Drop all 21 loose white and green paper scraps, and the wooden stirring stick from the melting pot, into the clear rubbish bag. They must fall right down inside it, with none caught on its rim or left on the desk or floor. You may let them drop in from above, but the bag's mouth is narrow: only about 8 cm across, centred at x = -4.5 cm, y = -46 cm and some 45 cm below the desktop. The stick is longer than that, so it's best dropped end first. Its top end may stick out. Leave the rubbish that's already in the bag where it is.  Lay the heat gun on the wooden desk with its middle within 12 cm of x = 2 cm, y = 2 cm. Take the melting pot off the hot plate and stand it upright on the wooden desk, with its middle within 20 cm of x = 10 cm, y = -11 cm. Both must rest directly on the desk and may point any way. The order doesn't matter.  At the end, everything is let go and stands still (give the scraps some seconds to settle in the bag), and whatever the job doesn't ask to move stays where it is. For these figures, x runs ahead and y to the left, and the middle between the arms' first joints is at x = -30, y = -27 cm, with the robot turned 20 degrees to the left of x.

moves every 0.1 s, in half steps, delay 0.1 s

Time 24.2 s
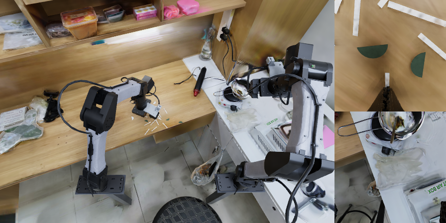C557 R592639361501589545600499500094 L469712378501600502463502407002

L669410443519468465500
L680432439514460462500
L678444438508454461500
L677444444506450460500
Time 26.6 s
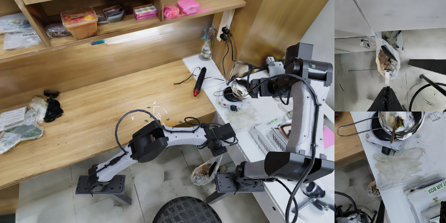C557 R592639361501589545600499500094 L568715334546588513529499404002

L513482509506500493500
L505488503
L502492500
L500492498
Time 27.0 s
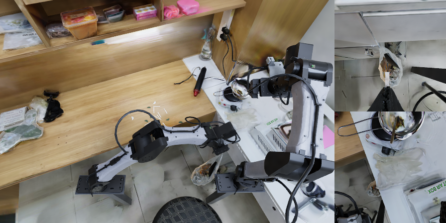C557 R592639361501589545600499500094 L569714335548586515530500405002

L500492498
L500494498
L500494498
L500494498
L500494498
L500494498
L500494500
L500494500
L500494500
L500494500
L500494500
L500496500
L500496500
L493492503500502502519
L487490505502504502519
L455474521508518512511
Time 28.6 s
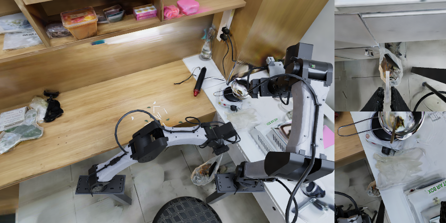C557 R592639361501589545600499500094 L570714335548586515529501404020

L421458535514530519500
L377442550520546531500
L345438570523556537500
L323454576523568546500
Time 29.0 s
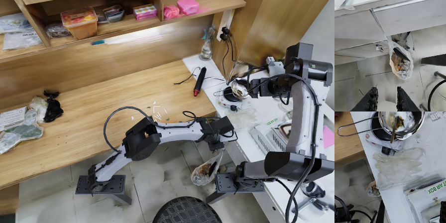C557 R592639361501589545600499500094 L558703341544588517511514402020

L310476569520578551500
L306508558515586556500
L302530549511590557500
L305540544507592557500
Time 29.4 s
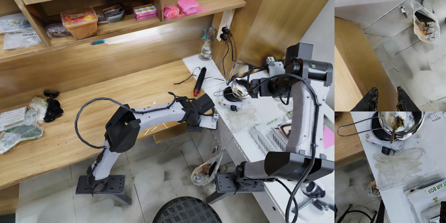C557 R592639361501589545600499500094 L532696357531593518473527407020

L310538541503592554500
L332540531496586548500
L350546522491578545500
L387558501486558540500
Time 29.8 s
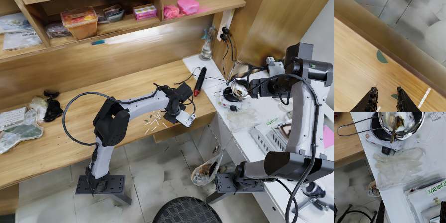C557 R592639361501589545600499500094 L509700368517597515436522427020

L416566483481540535500
L441564471480524529500
L449564469479512524500
L454562466479506524500
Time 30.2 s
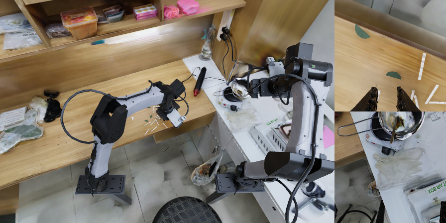C557 R592639361501589545600499500094 L503701370513598513424519438020

L456562466479502522500
L455558468479500522500
L457558469479498522500
L457556469480498520500
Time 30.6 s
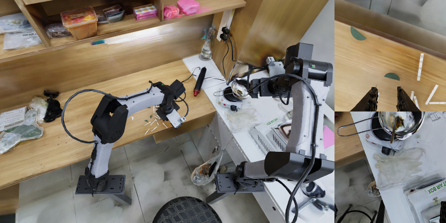C557 R592639361501589545600499500094 L503702370513598513422518440020

L457556469480498520500
L461546472482498519500
L471528482489498512500
L483508492495498505500
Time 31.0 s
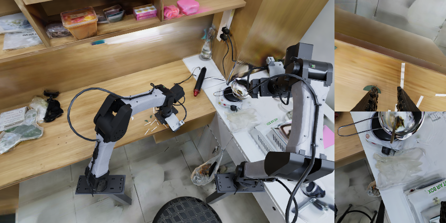C557 R592639361501589545600499500094 L499709366504600505421506439020

L492500498
L500496502
L502496502
L504496503
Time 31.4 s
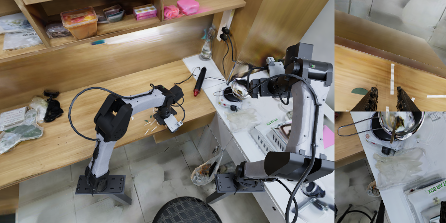C557 R592639361501589545600499500094 L497709365503600503422505438020

L502496502
L502496502
L502496502
L502496502
L502496502
L502496502
L502496502
L502496502
L502496502
L502496502
L502496500
L502496500
L502504500500498502500
L504514499
L503522496495498505500
L501532494493498507500
L500538492493498507500
L500536492493498507500
L501526494495498505500
L501522496497498504500
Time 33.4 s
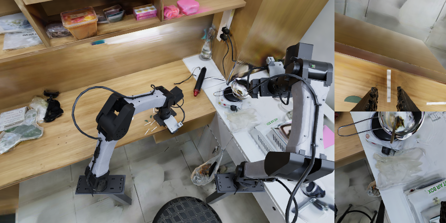C557 R592639361501589545600499500094 L497712365501600501422502438020

L501520496
L503518496
L503518496
L503518496
L503516496
L502512498
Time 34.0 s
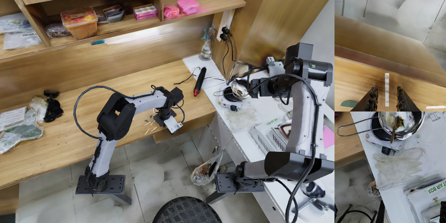C557 R592639361501589545600499500094 L497714364500600500422500437020

L504504499
L502504500
L502504500500500500479
L502504500500500500479
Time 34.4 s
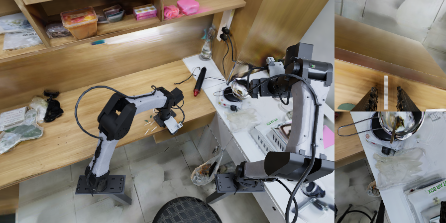C557 R592639361501589545600499500094 L497714365500600500422500437006

L502504500498500502494
L500504498
L500504500
L500504498
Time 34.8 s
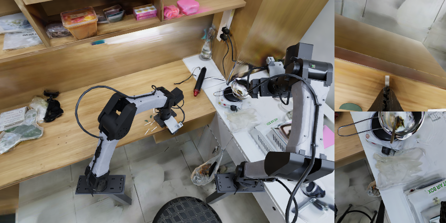C557 R592639361501589545600499500094 L497714365500600500422500437002

L500504500
hold
hold
L500504498
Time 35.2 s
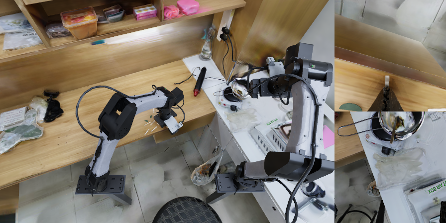C557 R592639361501589545600499500094 L497714365500600500422499437002

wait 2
L498504500
hold
L498496500502500498508
L500488500
L511454494511494488500
L525418487516488481500
L576406467517464469500
L628396451517444458500
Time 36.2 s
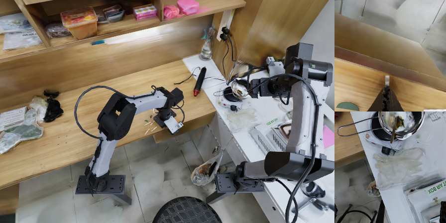C557 R592639361501589545600499500094 L498711363501600502427502432002

L670408437510428451500
L689420437503416445500
L694436442496410440500
L694460442488406440500
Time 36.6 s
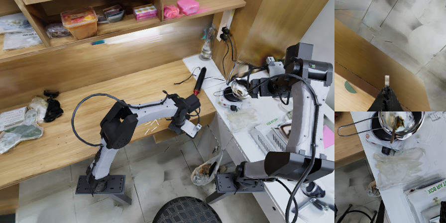C557 R592639361501589545600499500094 L520704353514599509449515415002

L688500438479408443500
L689520437475410442500
L679520445475418442500
L675510454477424442500
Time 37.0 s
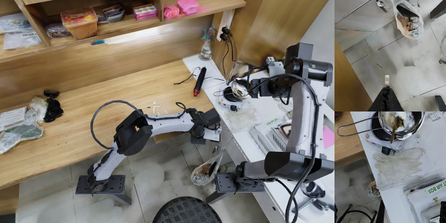C557 R592639361501589545600499500094 L547713339529595512496513401002

L651490472482438447500
L628474483486448450500
L591460494492464460500
L569454504497476467500
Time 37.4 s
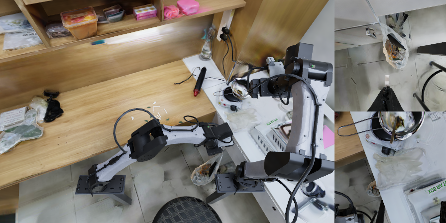C557 R592639361501589545600499500094 L562719333539591512524503403002

L555450509501486474500
L547450508503494476500
L542454506504498478500
L538456506506500481500
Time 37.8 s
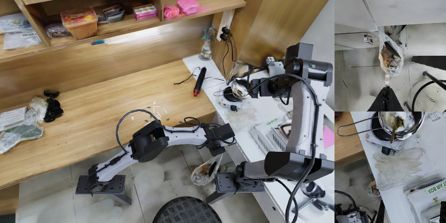C557 R592639361501589545600499500094 L565718334541590513530500404002

L536456505506500481500
L536456505506500481500
L532458504506500483500
L526462503505500487500
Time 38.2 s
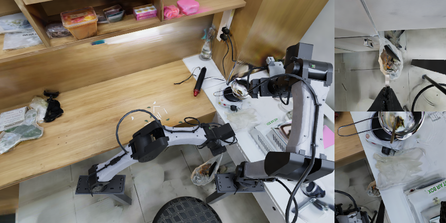C557 R592639361501589545600499500094 L566717334544589514530500405002

L518468502504500491500
L512472502503500495500
L504480503
L500484502
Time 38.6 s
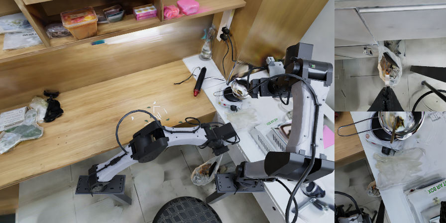C557 R592639361501589545600499500094 L569715334548586515530500404002

L498488502
L498490502
L498490500
L498490500
L498490500
L498490500
L498492500
L498496500
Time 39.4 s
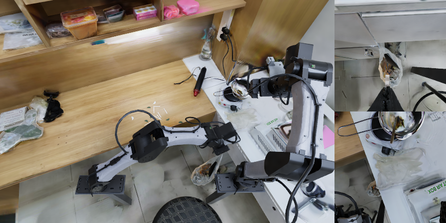C557 R592639361501589545600499500094 L570713335548586515530500405002

hold
L496504499
L496504499
L498504500
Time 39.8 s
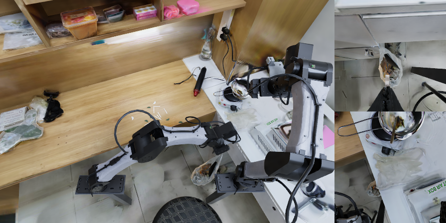C557 R592639361501589545600499500094 L569713334548586515530500405002

hold
L491500502498498500526
L483498505496496501526
L443488521489482504514
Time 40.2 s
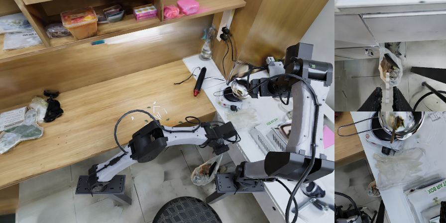C557 R592639361501589545600499500094 L569712335549586515530500405027

L403482535482470507500
L356474554473452511500
L329466577467440510500
L312466582465430511500
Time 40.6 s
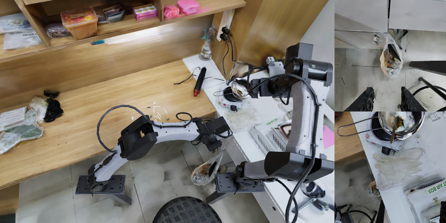C557 R592639361501589545600499500094 L552704341543588518548495412027

L305474574461428512500
L304492560460428514500
L300510551458430516500
L294532548458428518500
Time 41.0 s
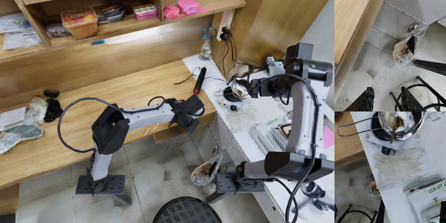C557 R592639361501589545600499500094 L522695357533592522578487438027

L295542546460426516500
L295546544462426515500
L299544543465426513500
L306538542469428512500
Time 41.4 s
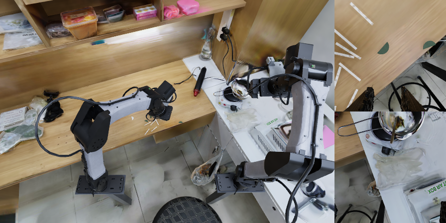C557 R592639361501589545600499500094 L489696370519596521596486477027

L310538539471428510500
L332546525473438513500
L348556514473444513500
L397570493471462514500
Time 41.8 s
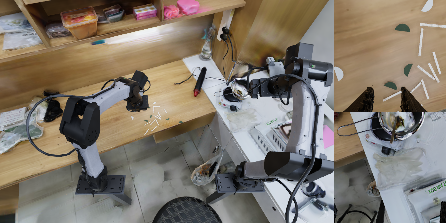C557 R592639361501589545600499500094 L462697381509597520598488514027

L431586480467476514500
L461586470467488512500
L475574470471494510500
L483554474478496508500
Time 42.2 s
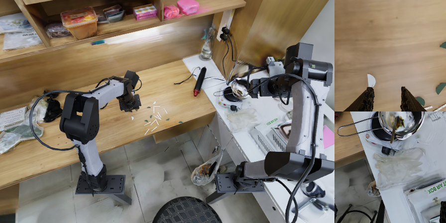C557 R592639361501589545600499500094 L455703382505599514597492523027

L484546476480496506500
L484546476482496507500
L484546476482498507500
L484546476482498507500
L484546476482498507500
L484540476482498507500
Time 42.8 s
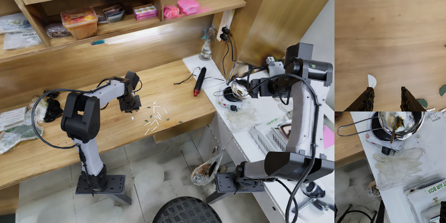C557 R592639361501589545600499500094 L455705381504599511597493524027

L486528481487498505500
L489514485491498504500
L494506491
L497504493
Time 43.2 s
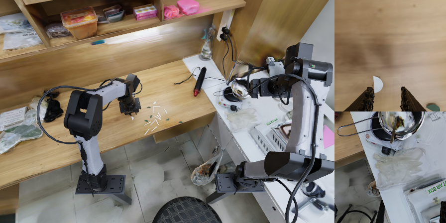C557 R592639361501589545600499500094 L454708379502600506597497525027

L499504496
L498504498
hold
hold
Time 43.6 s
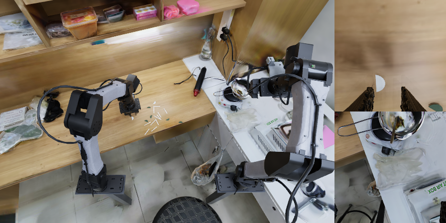C557 R592639361501589545600499500094 L453709379501600505597497525027

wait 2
L497510495498498500500
L491520492494494501500
L492528490491496502500
L495530493491496502500
L499524494494498501500
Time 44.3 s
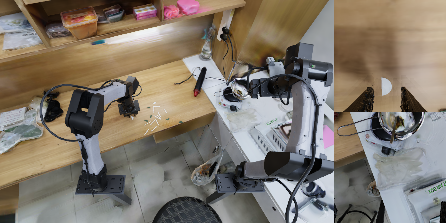C557 R592639361501589545600499500094 L452713377500600500596500527027

L501518496496500501500
L502510500
L502508500
L502508500
L502508500
L502508500
L502508500
L502508500
L502508500
L502508500500500500472
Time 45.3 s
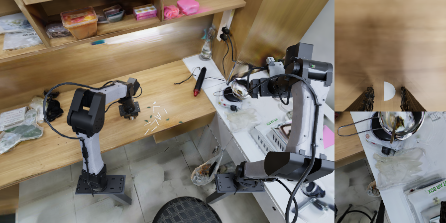C557 R592639361501589545600499500094 L452714376499600499596501528027

L504508501500500500472
L502508500500500500491
L502508500498500500492
L502508500500500500492
L502508500500500500492
L502508500
L502508500
L502508500
L502508500
L502508500
L502508500
L502508500
L502508500
L502498500502500500508
L502490500504500499500
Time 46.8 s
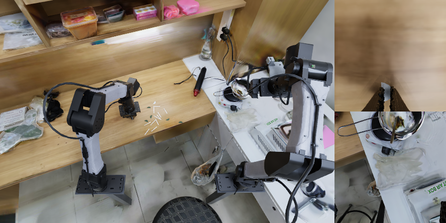C557 R592639361501589545600499500094 L452714376500600499596501528008

L518452493516508493500
L535414489527514489500
L596406469530536484500
L658404467533558476500
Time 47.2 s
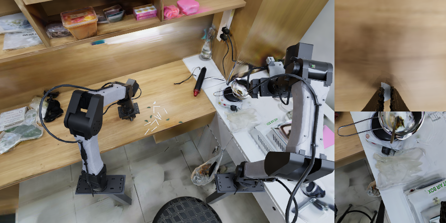C557 R592639361501589545600499500094 L454709373501600503597498525009

L700430449528574475500
L710454441522580474500
L710460443522578472500
L718456451525580468500
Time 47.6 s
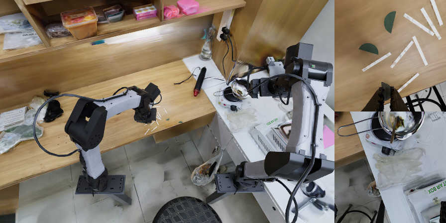C557 R592639361501589545600499500094 L482704360508599508599493485009

L730460455527580467500
L736466456528580465500
L733486450529580467500
L731498447530580465500
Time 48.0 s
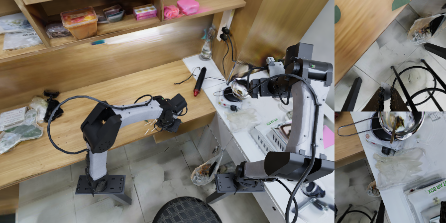C557 R592639361501589545600499500094 L513704351520597512584489447009

L732506445533580466500
L733506448536580464500
L724500452538574465500
L713494456538570465500
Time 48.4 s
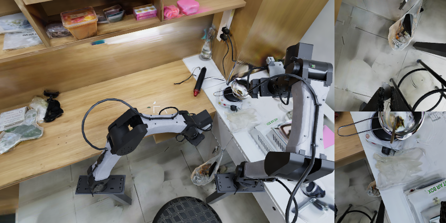C557 R592639361501589545600499500094 L543714340531594512557491418009

L676482467533556468500
L646476477530546472500
L602466488523532476500
L578460496517522477500
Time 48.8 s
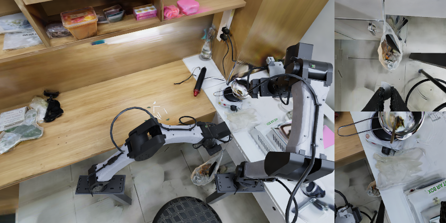C557 R592639361501589545600499500094 L561718334540591513536498407009

L560458498513514478500
L553456499510510480500
L551458498510510480500
L552458496508510479500
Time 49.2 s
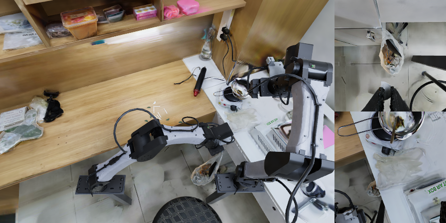C557 R592639361501589545600499500094 L562718335540590514534499406009

L550460496508508481500
L550460496508508479500
L546464495506508481500
L531476496505506487500
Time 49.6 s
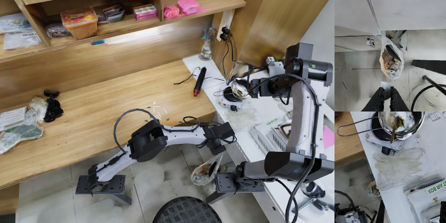C557 R592639361501589545600499500094 L567715334545588515531500405009

L518482500502502492500
L508490500
hold
hold
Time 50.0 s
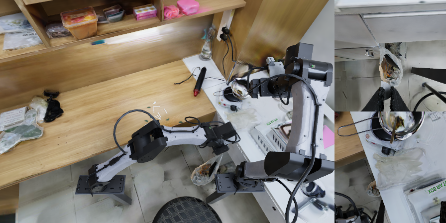C557 R592639361501589545600499500094 L569713335549586516530501405009

hold
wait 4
L491500504500500502519
L484498509499500504519
L451486529500504508511
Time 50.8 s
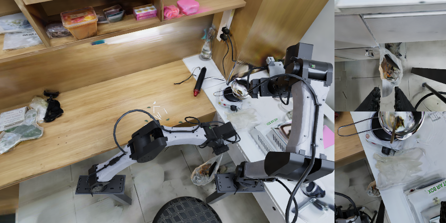C557 R592639361501589545600499500094 L569713335549586516530501405027

L421474549502506513500
L377454573502510521500
L353418599504510521500
L341398608504514519500
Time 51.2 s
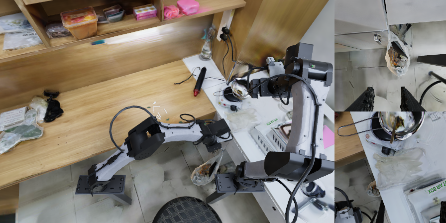C557 R592639361501589545600499500094 L555713344540590516528504404027

L335404599502518521500
L327434585499522526500
L321462576496526532500
L314486570493526535500
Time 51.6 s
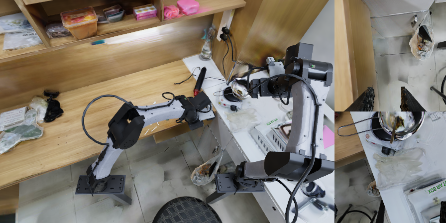C557 R592639361501589545600499500094 L533701365533593519524511404027

L313494568493528535500
L315494568491528533500
L319490567492528529500
L325486566492528527500
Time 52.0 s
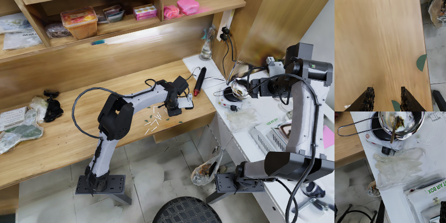C557 R592639361501589545600499500094 L505703381519597516515513402027

L333484568492528527500
L353494560490526527500
L368518548486524528500
L400552512478520528500
